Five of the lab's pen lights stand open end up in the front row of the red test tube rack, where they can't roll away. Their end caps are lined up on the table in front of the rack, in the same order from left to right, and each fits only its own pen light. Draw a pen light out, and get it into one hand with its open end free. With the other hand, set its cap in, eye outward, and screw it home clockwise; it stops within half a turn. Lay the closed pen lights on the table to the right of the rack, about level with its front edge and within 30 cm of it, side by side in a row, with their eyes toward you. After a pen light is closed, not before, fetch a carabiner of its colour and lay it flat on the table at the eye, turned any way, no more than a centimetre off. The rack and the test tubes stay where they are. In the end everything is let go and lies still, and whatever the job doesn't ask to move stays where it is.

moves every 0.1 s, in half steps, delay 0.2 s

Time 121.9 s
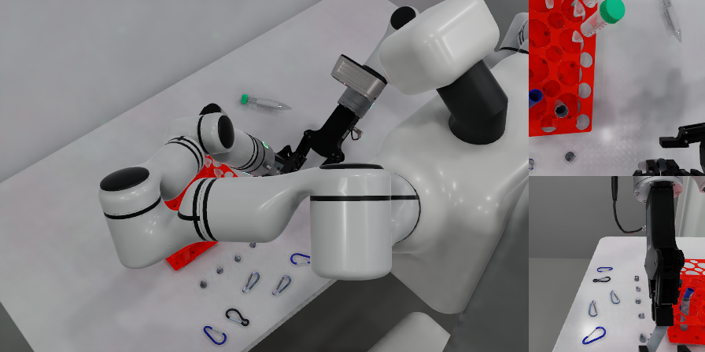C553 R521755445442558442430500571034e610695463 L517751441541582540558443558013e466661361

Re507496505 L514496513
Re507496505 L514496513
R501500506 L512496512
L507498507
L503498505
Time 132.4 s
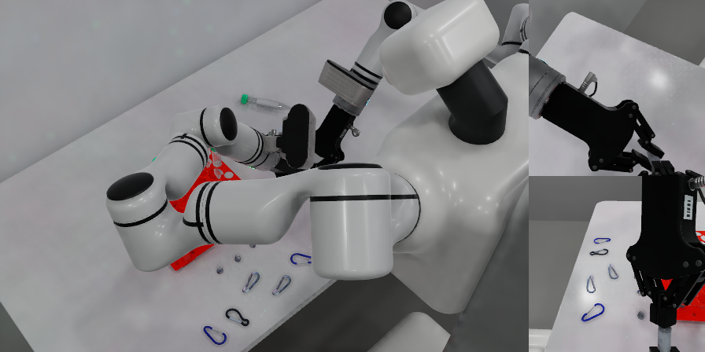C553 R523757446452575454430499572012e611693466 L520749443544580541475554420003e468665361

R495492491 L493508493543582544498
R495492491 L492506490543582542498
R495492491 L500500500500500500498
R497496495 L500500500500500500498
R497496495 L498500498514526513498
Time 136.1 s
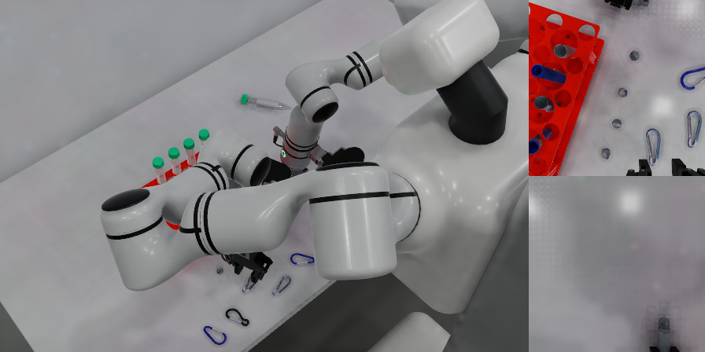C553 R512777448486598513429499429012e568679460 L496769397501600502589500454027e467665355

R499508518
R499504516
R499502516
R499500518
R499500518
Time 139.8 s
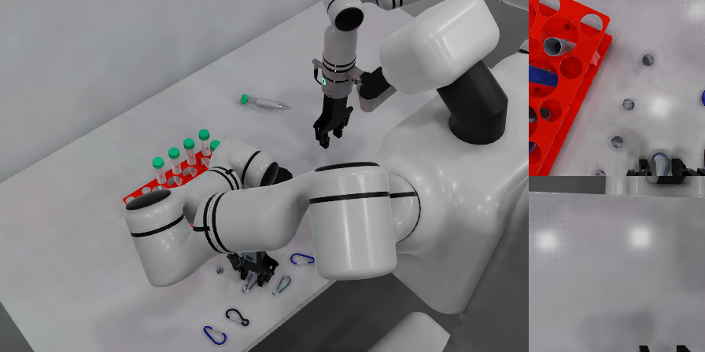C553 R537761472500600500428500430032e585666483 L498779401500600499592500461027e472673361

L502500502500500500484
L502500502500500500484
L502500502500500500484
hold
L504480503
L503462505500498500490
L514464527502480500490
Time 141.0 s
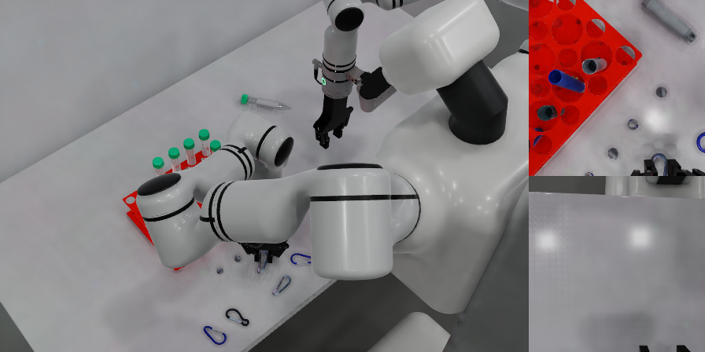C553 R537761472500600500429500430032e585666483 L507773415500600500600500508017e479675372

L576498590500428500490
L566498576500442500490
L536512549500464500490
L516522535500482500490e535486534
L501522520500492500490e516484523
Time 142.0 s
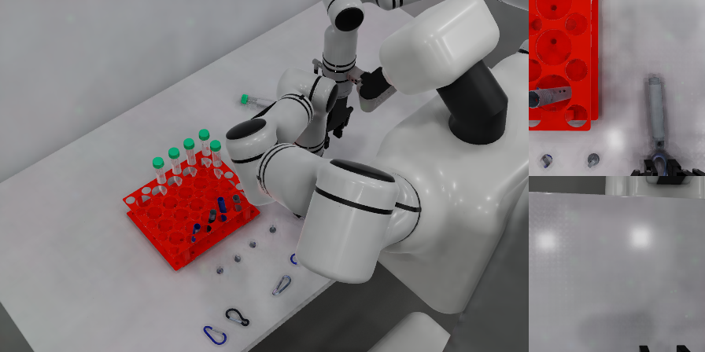C553 R537761472500600500429500430032e585666483 L521778439500600499575500566017e501677393

L503498505e497490506
L497496506
L497498506
L497498504
hold
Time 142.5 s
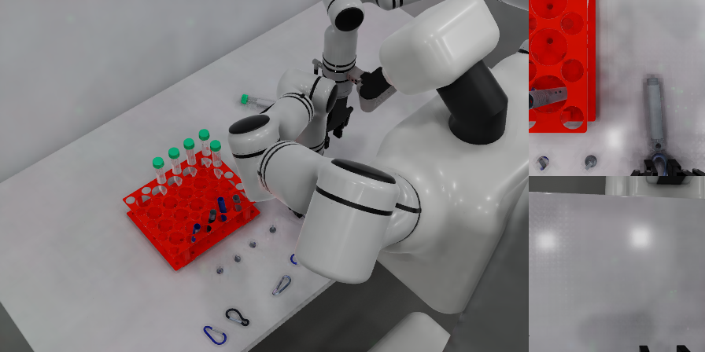C553 R537761472500600500429500430032e585666483 L522779439501600500575500566017e501676394

hold
hold
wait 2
L500498500500500500514
L500494500500500500512
L500474498500500500509
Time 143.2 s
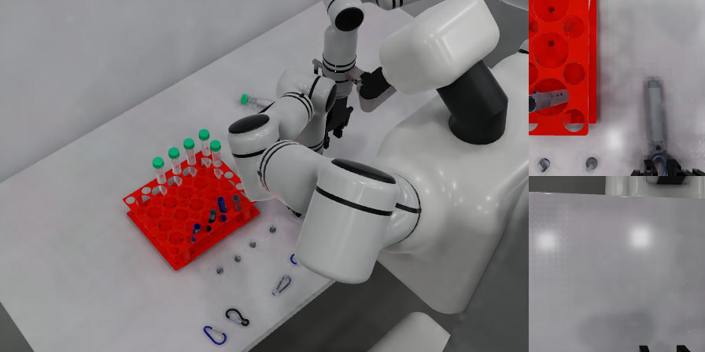C553 R537761472500600500429500430032e585666483 L521778440500600500575500567018e500675394

L498456498
L481448493e457462501
L464446486e446456493
L428444471500498502500
L406444459
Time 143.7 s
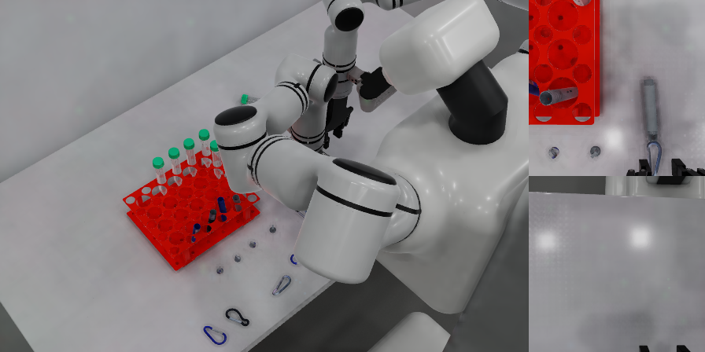C553 R537761472500600500429500430032e585666483 L520768438501600500575499567027e493670392

L383452447500494502500
L375456448500492502500
L369472447500492502500
L370486451500494502500
L388496456500494500500
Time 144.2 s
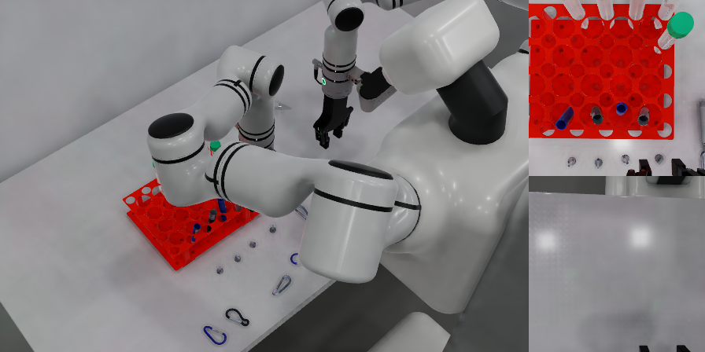C553 R537761472500600500429500430032e585666483 L490757426500600500574500568027e475662378

L405498463500492500500
L434510472500494500500
L454520482
L481530491
L495534495
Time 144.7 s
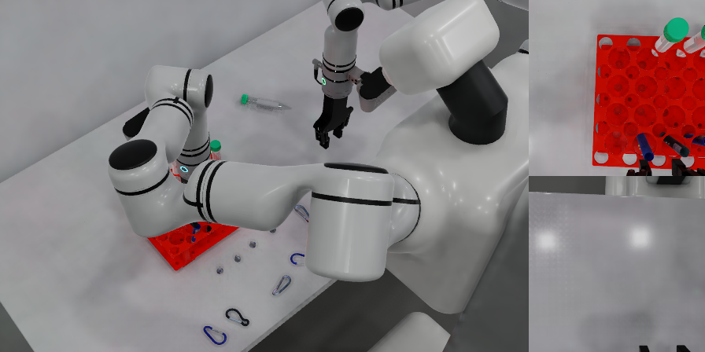C553 R537761472500600500429500430032e585666483 L473758420500600501572500569027e468660369

L503528496
L501520496
L501518496
L501518496
L500512498
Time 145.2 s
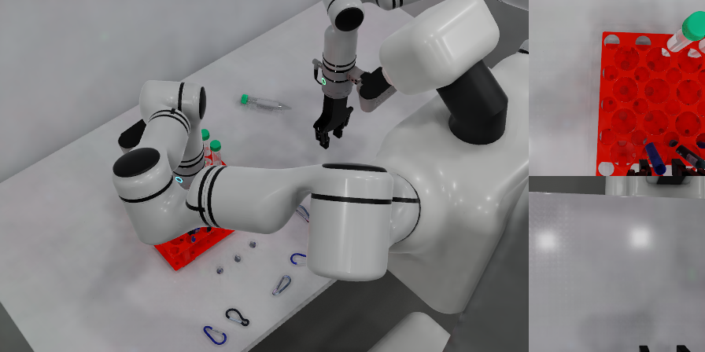C553 R537761472500600500429500430032e585666483 L472763420500600501572499570027e469662368

L501506496
L501504496
L499502496
L500502498
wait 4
R495498493494508501500 L498504498498498500472
R492498486488518500500 L498506498500498500472
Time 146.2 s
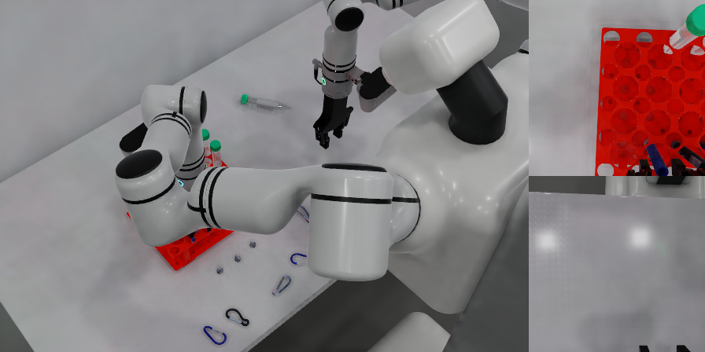C553 R536761471500600499428499431032e586666483 L472765419500600501571500570022e470664369

R489498480478532500500 L502504500500500500484
R487496471467544500500 L502502500500502500488
R484494465462552499500 L502484498500500500488
R481494460458558499500 L503466496500500500488
R479496458455560500500 L500438498
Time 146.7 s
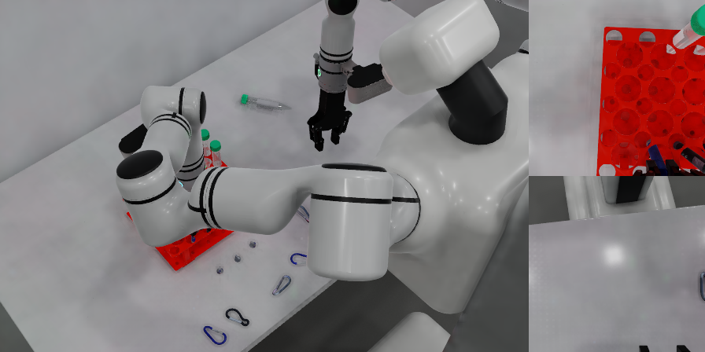C553 R533760466496597478411487456032e588668482 L472765419500600501571500570013e469662368

R481496458455560500500 L498420502
R481496458456560498500 L499420506
R479494458455560500500 L503426505502500500490
R479494460455560500500 L526452515509500493490
R481496460455560500500 L543476522514502488490
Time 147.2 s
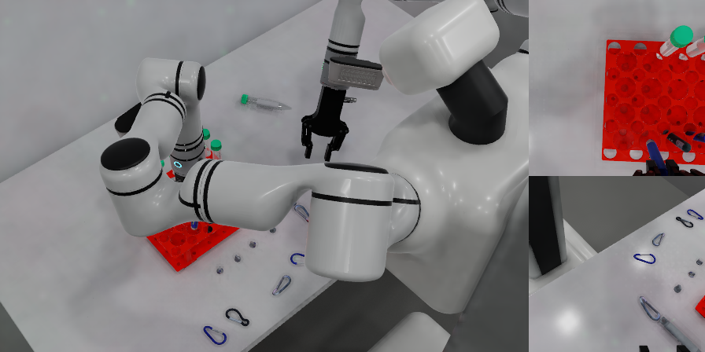C553 R527757454473580447404481521032e596677479 L474747419501600502571498570013e466656365

R480496462459556501500 L575502533520500477490
R484496465462550499500 L600514544527500470490
R485496471469540501500 L619522549532500465490
R488496476475532502500 L629524551535500463490
R491496482482524501500 L619520549532500465490
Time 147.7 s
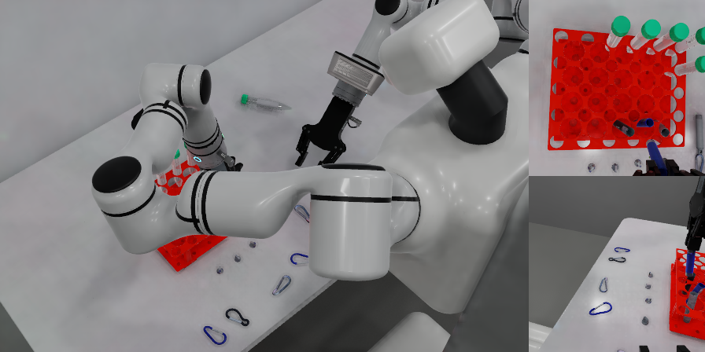C553 R523756447449563441422494562032e608685474 L493748428520596521568471567013e466661360

R494498489488516500500 L612516546528500468490
R495500493494508501500 L586508543520498479490
R497500495 L567500538513498486490
L542494530505500493490e507506519
L527496521e502496523
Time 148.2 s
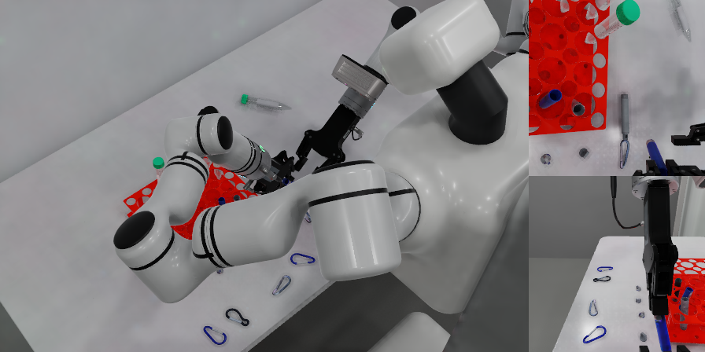C553 R522755445442557442430500571032e613689470 L517751439540583540559444558013e471674355

L513494518
L513494517
L507496509
L503498505
hold
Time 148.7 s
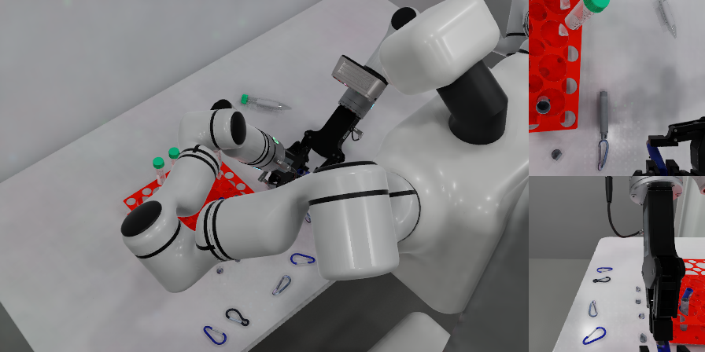C553 R522755445442557442430500571032e613689470 L521751443541582540558443558013e472674358

hold
R500500500500500500468
R500500500500500500468
R500500500500500500480
R500500500500500500486
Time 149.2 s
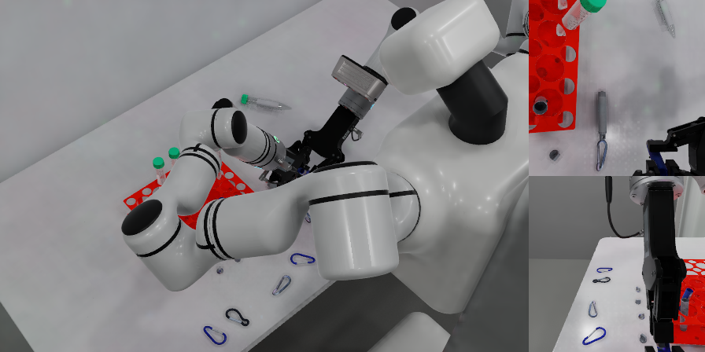C553 R521755445442557443430500571015e613689470 L521751443541582540558443558013e472674359

R500500500500500500486
R500500500500500500486
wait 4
L498496498500500500514
L496494497500500500507
R500500500500500500488 L490480488
R500500500500500500489 L483466481
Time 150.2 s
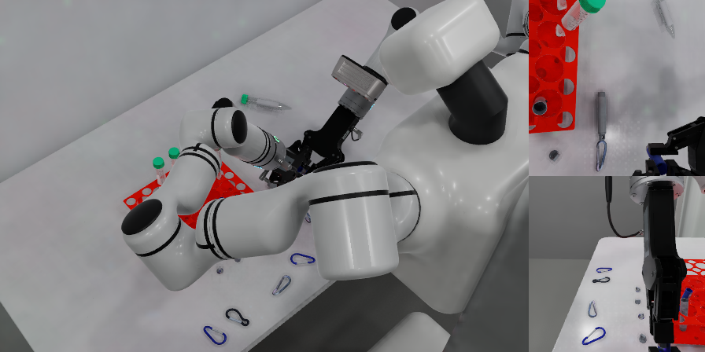C553 R521755445442557442430500571012e613689470 L521750443541582540558443558021e472673358

R500500500500500500489 L471482471497508508500
R500500500500500500489 L462506461494516513500
L445532444490528525500
L425552428484536534500
L411560416481542539500
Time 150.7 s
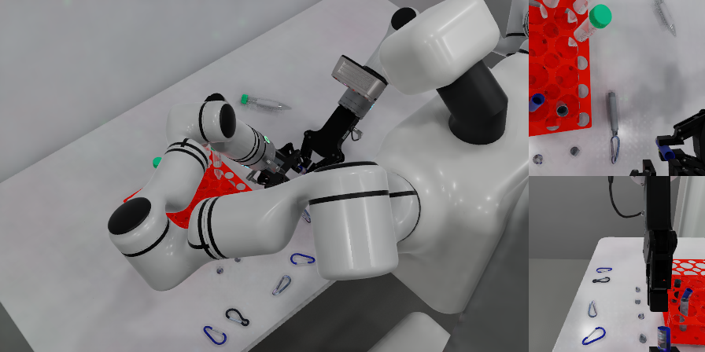C553 R521755445442557442430500571012e613689470 L513749435537587533570451551020e469669357

L404562412481546541500
L406562413479546541500
L411558418481544539500
L428552435484536532500
L444546446488528524500
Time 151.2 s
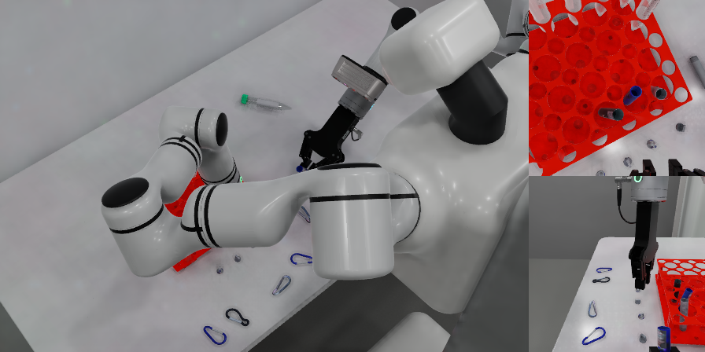C553 R521755445442557442430500571012e613689470 L490765413510599507597488521020e467665359

L472542473494516513500
L492540490499506504500
L504530499
L505522497
L504518499
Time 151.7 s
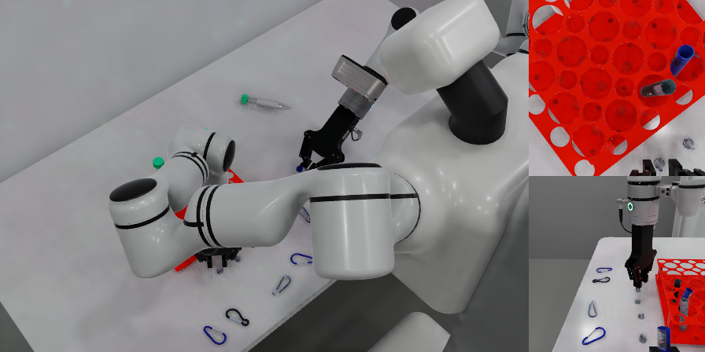C553 R521755445442557442430500571012e613689470 L482775406499600501600501509020e469667360

L503518496
L505510497
L505504497
hold
hold
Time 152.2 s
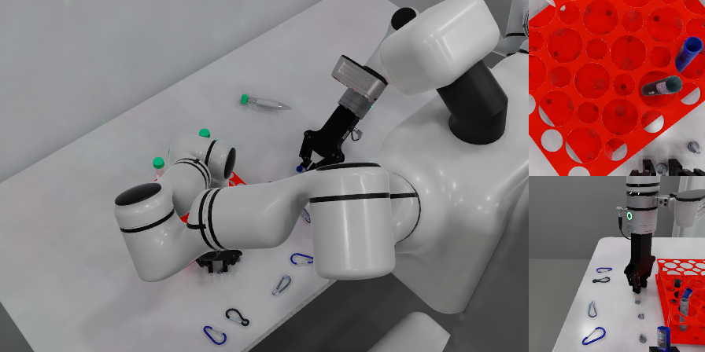C553 R521755445442557442430500571012e613689470 L482778406499600501600501509020e470669360

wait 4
L502502498
L505504497
L502504498
hold
hold
hold
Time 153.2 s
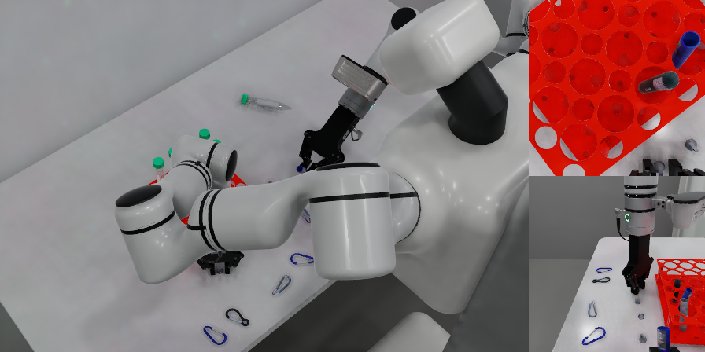C553 R521755445442557442430500571012e613689470 L483779406500600501600500509020e470669360

hold
L498500500500500500480
L500500500500500500480
L500500500500498500490
hold
hold
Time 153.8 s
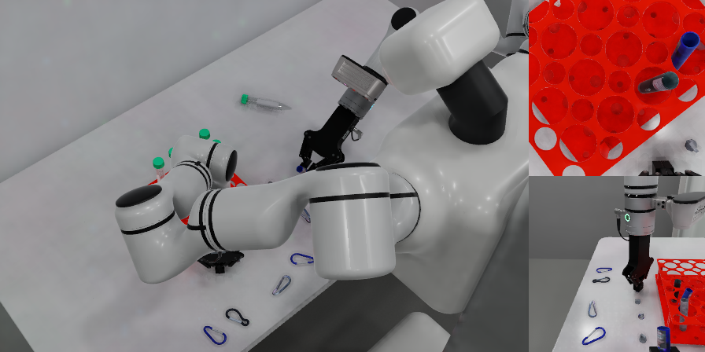C553 R521755445442557442430500571012e613689470 L483779406500600501600500509001e469669359

hold
L500478500501494494499
L500458500504486487499
L510442514509476481499
L524440524510470477499
L554436554514464468499
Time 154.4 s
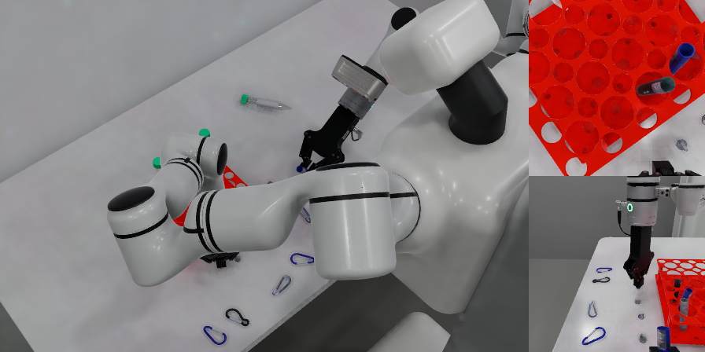C553 R521755445442557442430500571012e613689470 L484772407508600505598491518001e468667357

L571436571516460464499
L581436581519458461499
L585434584519456459499
L580438579517458462499
L577444572516466466499
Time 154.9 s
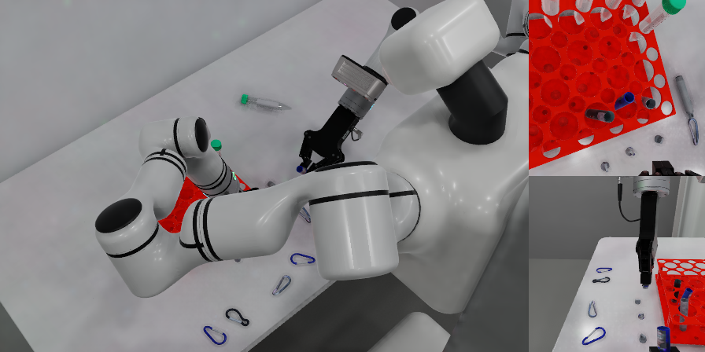C553 R521755445442557442430500571012e613689470 L501755425533591527577458548001e467666352

L563460558512478478499
L553472546506486487499
L535482532503496494499
L526488525
L515494517
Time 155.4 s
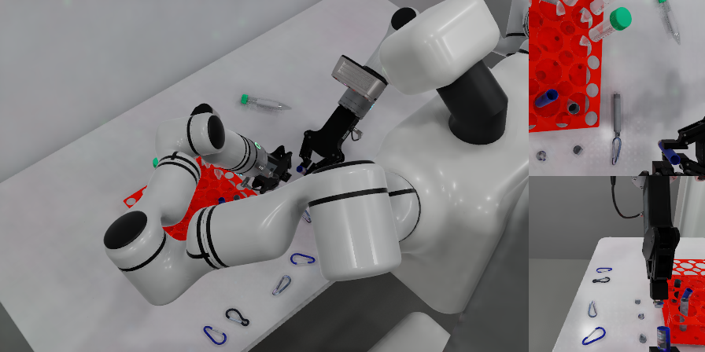C553 R521755445442557442430500571012e613689470 L515746439542581541558442557001e469670352

L514496513
L507498505
L504500503
hold
hold
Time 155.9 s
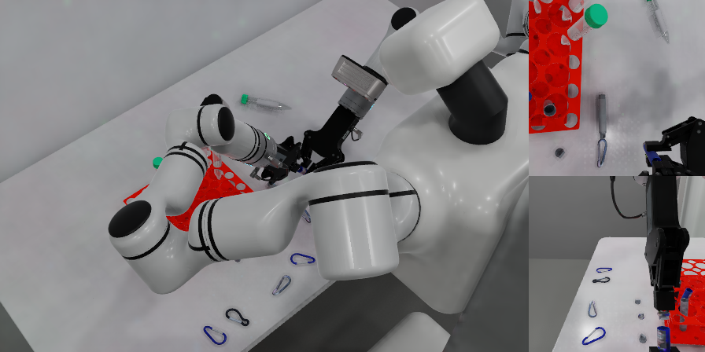C553 R521755445442557442430500571012e613689470 L518745441542581541558441557001e470671356

L504498499
L506502499
L508506501
L509510506
L509510508
L507510507
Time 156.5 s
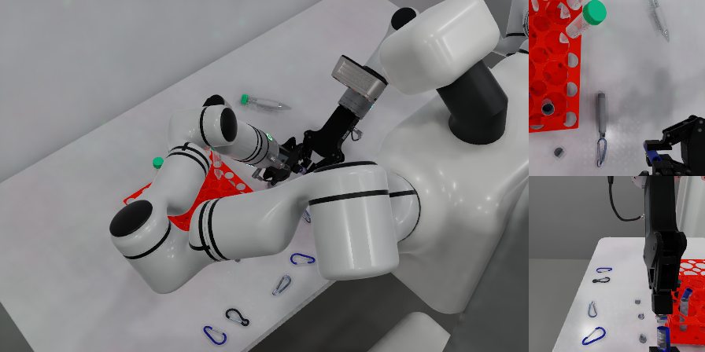C553 R521755445442557442430500571012e613689470 L519747441542581541558441557001e470671356

L507510507
L507508505
L507506505519538518499
R498496498 L508506503538574537499
R497494495 L508506503543584542499
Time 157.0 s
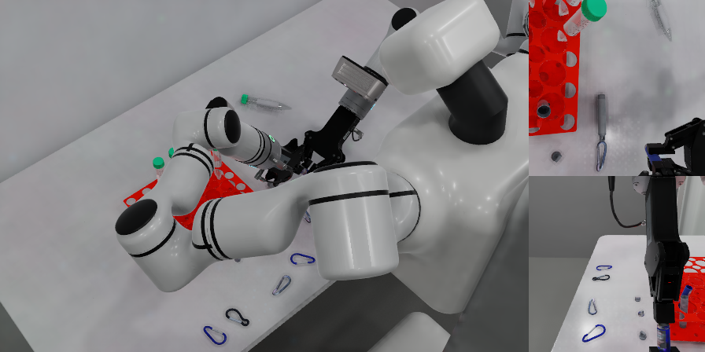C553 R522756445442558443430500572012e613689470 L519749443542581541573443538001e471672358

R495492495 L506504503543584542499
R495490495 L504502503543584542499
R495490495 L504502501543584542499
R493490495 L502504502543584542499
R493490493 L502506502541584544499
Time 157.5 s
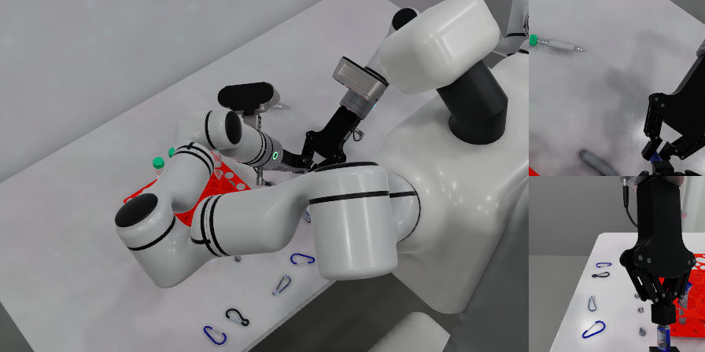C553 R522757446442559443430500572012e613689470 L520750444542581541588476458001e471671359

R493490493 L502508502541584544499
R493488491 L502508502543584544499
R493488491 L500504498543582542499
R494486489 L497500495543584542499
R494486489 L500500500500500500499
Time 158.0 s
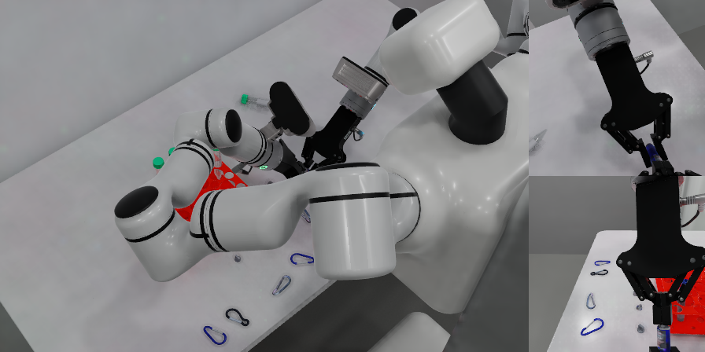C553 R523758447442560444431500572012e613689470 L520751444541581542529532410001e470670360

R495490491498498502488 L500500500500500500499
R495490491498498502489 L500498498514526513499
R495490491498498502489 L498498498505510505499
R497492491 L498498498
R497492491 L500496498
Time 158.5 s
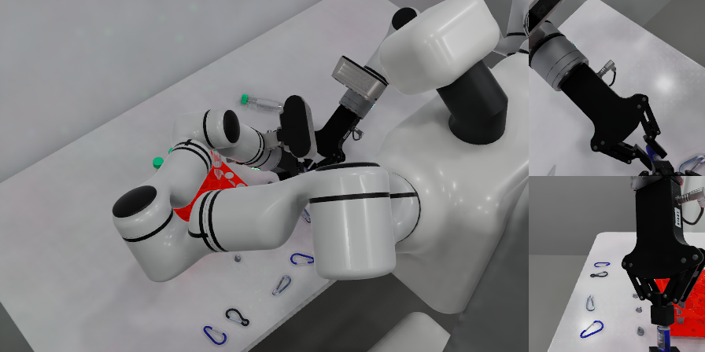C553 R522757446442559444431500572013e613689470 L520750444542581542511541410001e470669360

R497494491 L499496496
R499494494 L499496496
R499496494 L498496498
R501498496 L500496498
R501498496 L501496496
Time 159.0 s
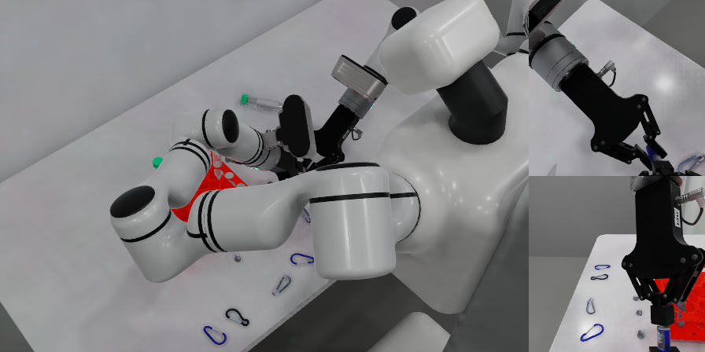C553 R521756446442558443430500572013e613689470 L519749443542581542511541410001e469669359

L499496496
hold
hold
hold
hold
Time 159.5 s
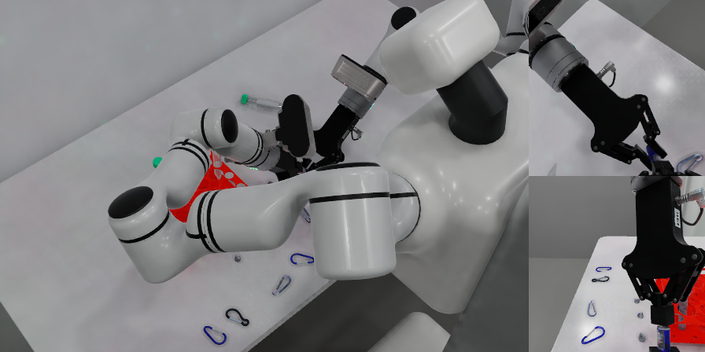C553 R521755445442557443430500571013e612689470 L519748443542581542511541409005e468668358

R504506503 L498496498500500500534
R504508503 L496492497500500500534
R503514509508490499490 L492482490496492497525
R501516516518480499490 L487472482491486492507
R502526523533462498490 L476480465483472491500
R501532529545448498490 L470492450473456489500
R498532534551440497490 L464510425462442487500
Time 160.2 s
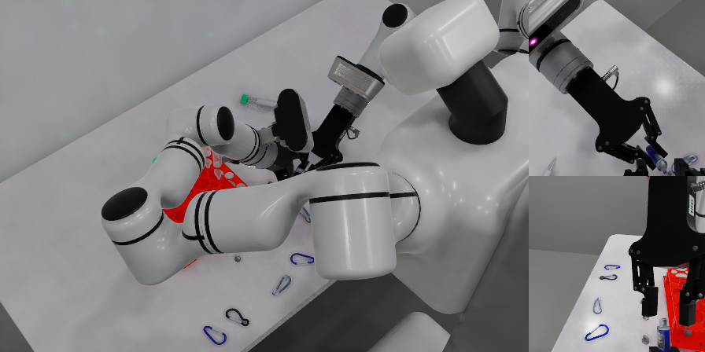C553 R521756444451562439419493558013e605686472 L517744440541581542525534409033e467665355

R498530536553436497490 L459520410454430486500
R496530536555434499490 L456528401453424488500
R494530535555434499490 L458528401457422489500
R494528535555434499490 L459532399459420491500
R492526535555434499490 L457534399459418493500
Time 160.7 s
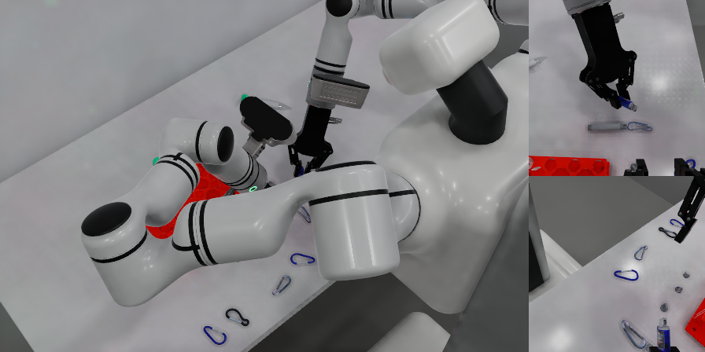C553 R521763449483587454402480497013e583676475 L508748419529591531580495440033e465660345

R490526535553434501490 L459534399462416497500
R488524532551434501490 L460536400464414500500
R489528531544446502490 L462540400467414500500
R488530524536454502490 L462542400471414503500e514512456
R492534521522474502490 L464542404475416506500e518516456
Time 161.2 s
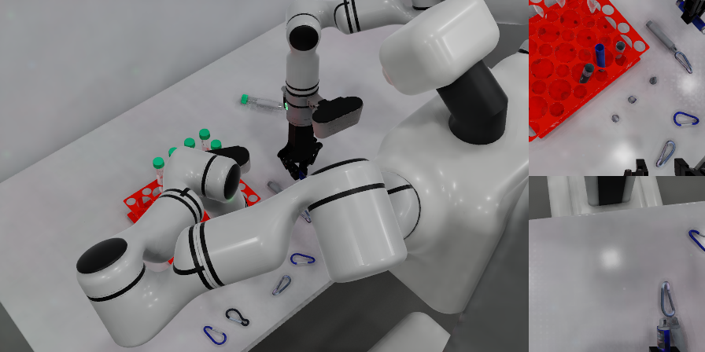C553 R520769454501600490421495439013e569671468 L497758394514598516597483520033e466661334

R491536515510492504490 L465540411478422508500
R495530519506500503490 L474536427483434507500
R497522518 L484530440487446506500
R497518518 L486520461491464505500
R497518518 L491514470493476503500
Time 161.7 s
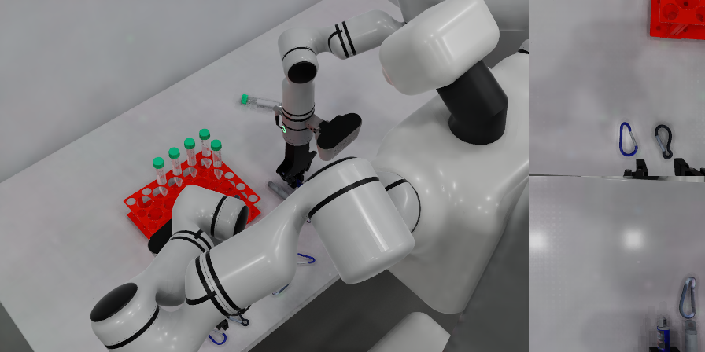C553 R519776455501600498429499430013e566672463 L489767374501600503563497578033e471666325

R497512518 L496506489498488502500
R497506516 L499502494
R497502518
R497502518
R497502520
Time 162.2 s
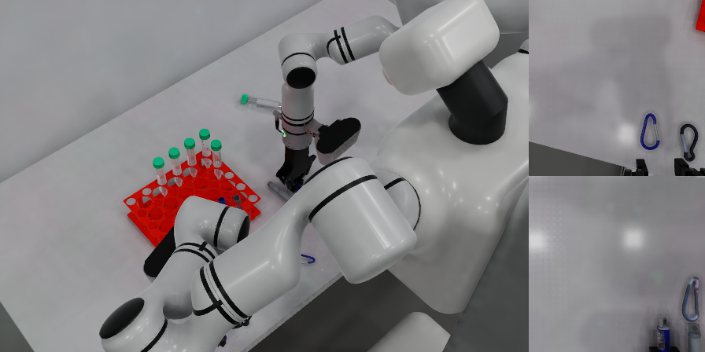C553 R519778455501600498429499430013e565673462 L488769370500600500555500584033e473668322

R497502520
R500502514
R501500508
R499500506
hold
hold
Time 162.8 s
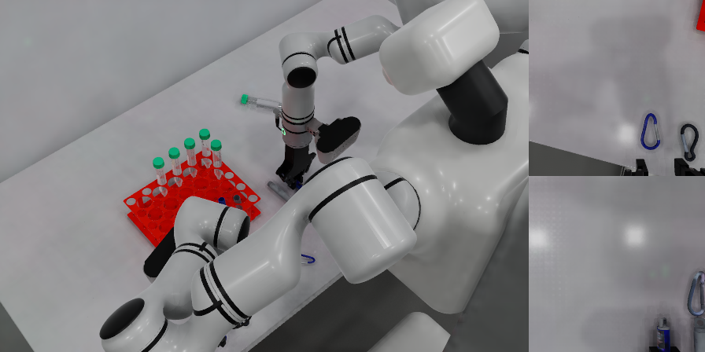C553 R519778457500600500429500430013e565674462 L488769370500600500555500584033e473668322

hold
hold
R500496500500500500522 L486508508500504500500
R500494500500500500522 L473514514500510498500
R500476500500500500518 L473524516500510500500
R500460500 L480530513502506500500
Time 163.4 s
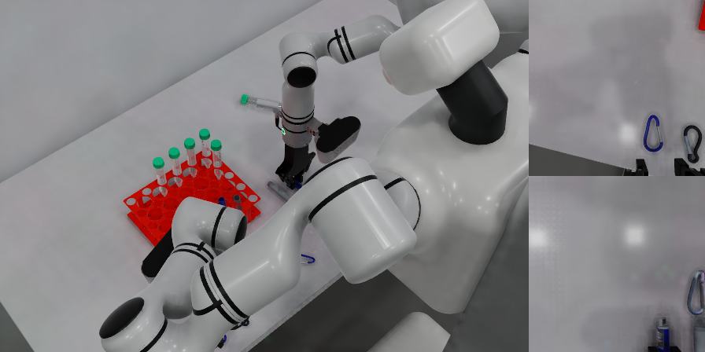C553 R519778457500600500429500430030e566673464 L486770371500600500558500581033e473668323

R510454512 L494530509
R521454522 L499522504
R545464542 L504518501
R565472558 L502516500
R581476573 L504514501
